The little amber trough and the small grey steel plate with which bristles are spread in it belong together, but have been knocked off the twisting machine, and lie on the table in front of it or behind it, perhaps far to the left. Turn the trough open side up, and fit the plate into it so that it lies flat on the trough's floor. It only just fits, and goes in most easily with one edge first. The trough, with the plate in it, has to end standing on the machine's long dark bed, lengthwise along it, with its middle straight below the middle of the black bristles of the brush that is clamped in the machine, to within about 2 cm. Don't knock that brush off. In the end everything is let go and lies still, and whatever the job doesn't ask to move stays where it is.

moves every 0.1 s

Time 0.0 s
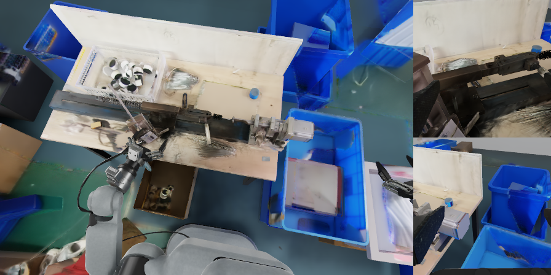C570 R641666292482527595598501518101e624682144 L451701328543524587590500456100e414714175

L491503494499498500500
L483505488498496501500
L467511483496492502500e500477469
L455515481495489502500e498471465
L444522487493487503500
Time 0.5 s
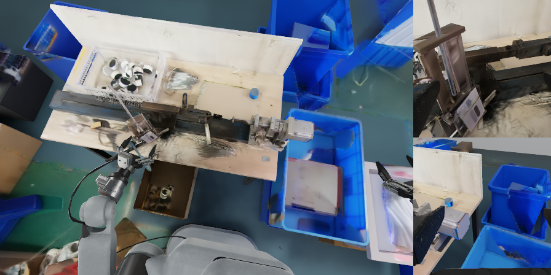C570 R641666292482527595598501518101e624682144 L436706322531530590594499467100e414707166

L439524494492486502500
L437527503492486501471e485485498
L438527509493487501471e475483505
L441531514492488502479
L442531518491488501495
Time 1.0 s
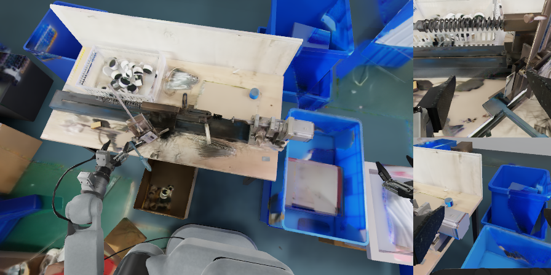C570 R641666292482527595598501518101e624682144 L405720325509544589600499491072e407702168

L447531523492489500500e469492528
L448531525492489500500e465487530
L449536525490490500500
L450535528491490499500
L451534531491490499500e471489544
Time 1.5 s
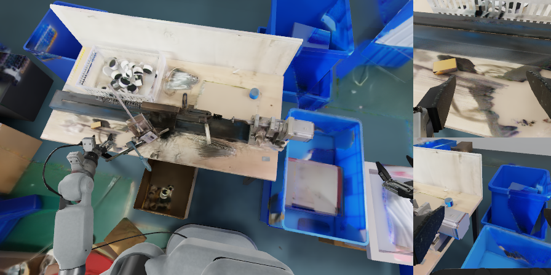C570 R641666292482527595598501518101e624682144 L379736339493557582599499510072e393700186

L453535532491490499500e468481547
L457533530491492500500
L462533527491493499500
L470524522493494499500e482480537
L478517517495495500500e483475529
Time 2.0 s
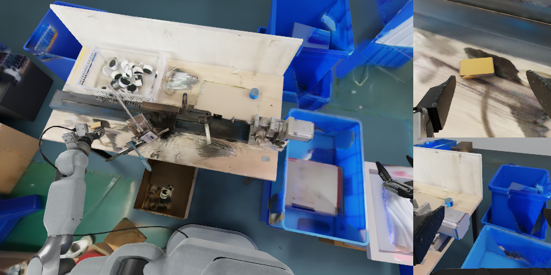C570 R641666292482527595598501518101e624682144 L361750353484568572597499523072e382692207

L487510508497498501500
L496505501
hold
hold
hold
L498507504
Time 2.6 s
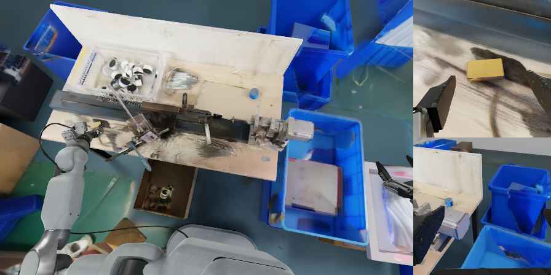C570 R641666292482527595598501518101e624682144 L359752354483569570597500524072e380688211

L495515508
L493518508e493486514
L493517507e492482514
L493516505
L496516504
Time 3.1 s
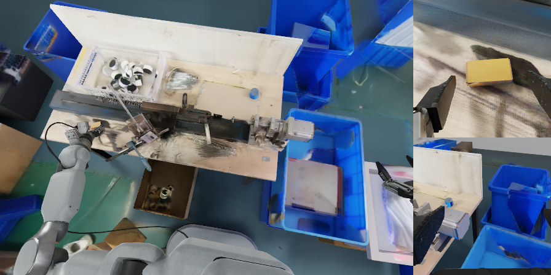C570 R641666292482527595598501518101e624682144 L356760358483569570597500524072e378685216

L498508504500499500471
L499502502500499500471e498495504
L500501500500500500480e497493502
L498500499500500501494
L499502499500500500494
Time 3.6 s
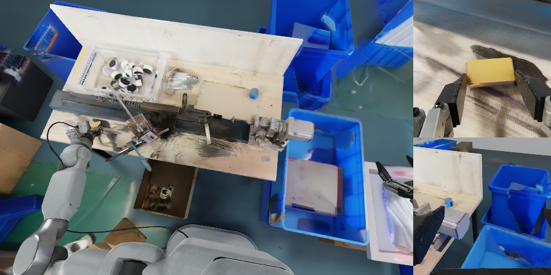C570 R641666292482527595598501518101e624682144 L356761359482569570597500525050e378684217

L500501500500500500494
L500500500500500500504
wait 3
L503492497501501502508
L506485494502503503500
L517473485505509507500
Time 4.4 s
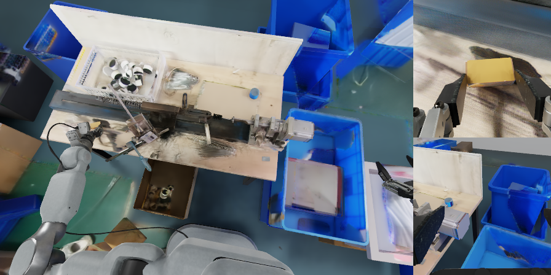C570 R641666292482527595598501518101e624682144 L358757357482566573598503521050e377682213

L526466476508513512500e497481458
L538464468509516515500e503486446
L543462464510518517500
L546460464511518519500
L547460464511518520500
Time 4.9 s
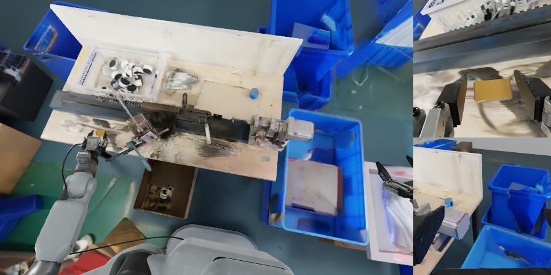C570 R641666292482527595598501518101e624682144 L376737341488546588594534495049e380675188

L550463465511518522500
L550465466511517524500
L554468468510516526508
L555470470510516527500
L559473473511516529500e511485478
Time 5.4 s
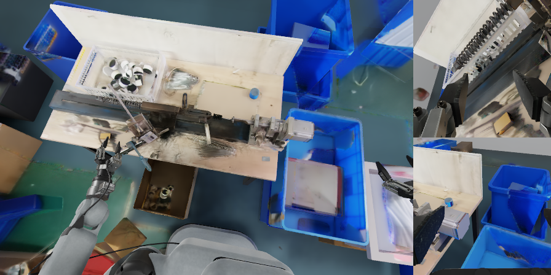C570 R641666292482527595598501518101e624682144 L402718326500522598561577482047e386665170

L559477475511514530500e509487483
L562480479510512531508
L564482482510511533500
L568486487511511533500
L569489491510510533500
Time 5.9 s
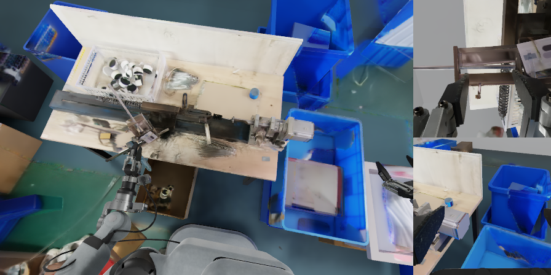C570 R641666292482527595598501518101e624682144 L433707317512505599498600495045e384662172

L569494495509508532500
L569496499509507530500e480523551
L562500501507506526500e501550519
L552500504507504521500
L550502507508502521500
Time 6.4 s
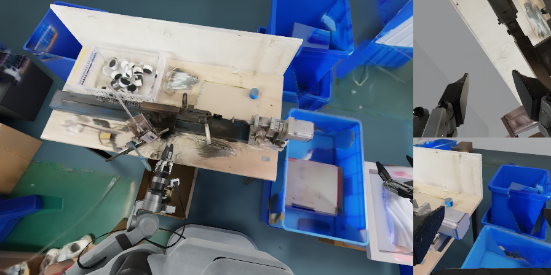C570 R641666292482527595598501518101e624682144 L464706317522499598447584513045e382678188

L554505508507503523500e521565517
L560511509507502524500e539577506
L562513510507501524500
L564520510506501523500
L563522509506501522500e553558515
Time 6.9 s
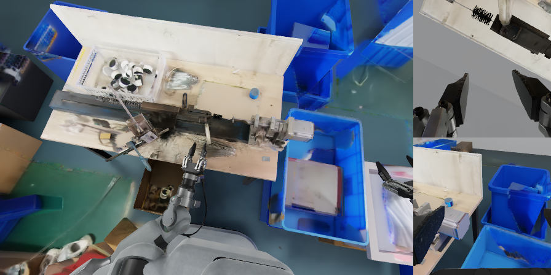C570 R641666292482527595598501518101e624682144 L496713321526497596415547525045e401712195

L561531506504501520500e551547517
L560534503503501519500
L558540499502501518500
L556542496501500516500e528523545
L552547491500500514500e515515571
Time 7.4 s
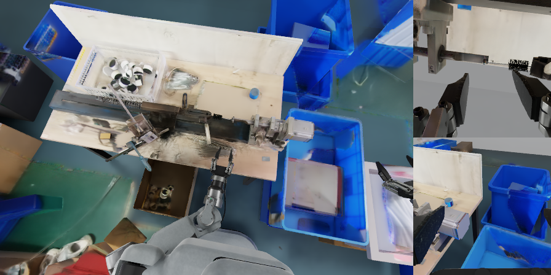C570 R641666292482527595598501518101e624682144 L524732320526502597404516525045e422730207

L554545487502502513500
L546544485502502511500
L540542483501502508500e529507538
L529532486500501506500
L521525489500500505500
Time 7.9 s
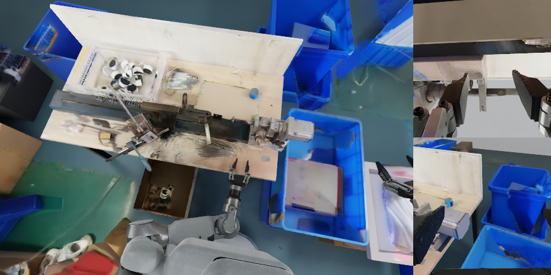C570 R641666292482527595598501518101e624682144 L543751313526504596404501526045e433734228

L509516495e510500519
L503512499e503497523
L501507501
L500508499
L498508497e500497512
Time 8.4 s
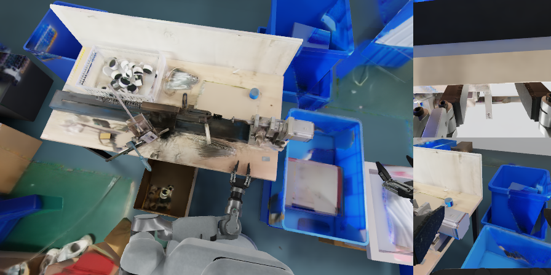C570 R641666292482527595598501518101e624682144 L544757311526505596403500526045e436734234

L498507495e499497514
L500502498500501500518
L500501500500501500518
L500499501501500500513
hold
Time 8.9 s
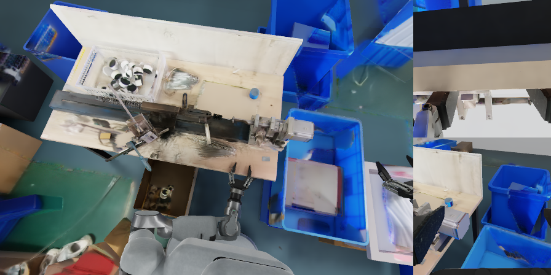C570 R641666292482527595598501518101e624682144 L544758310527505596404499527063e435733237

hold
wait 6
L500489500
L500479500
L487471506495500488500
L472470512490499478500
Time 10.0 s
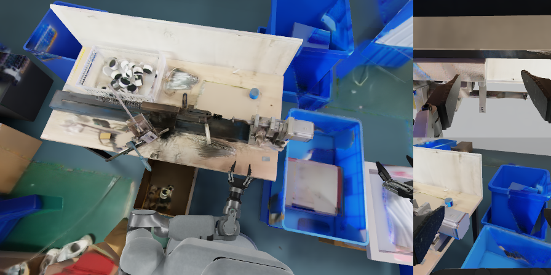C570 R641666292482527595598501518101e624682144 L540751312527507596404511526063e430730237

L454472515487498469500
L445476513485498463500
L438479509485496466500
L439477505486496468500e442465468
L444479501488496471500e454473434
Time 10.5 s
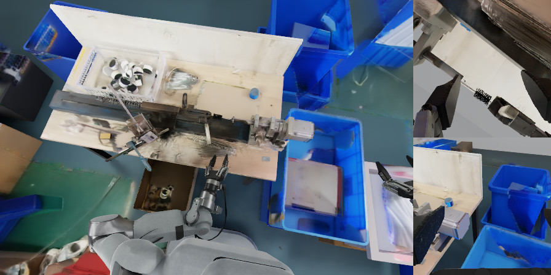C570 R641666292482527595598501518101e624682144 L513741317530516594429570510063e402715229

L441483501488494475500
L436486500487492475509
L435482500488492475509e467453445
L436483498489492477507e467445457
L438483498490492478500
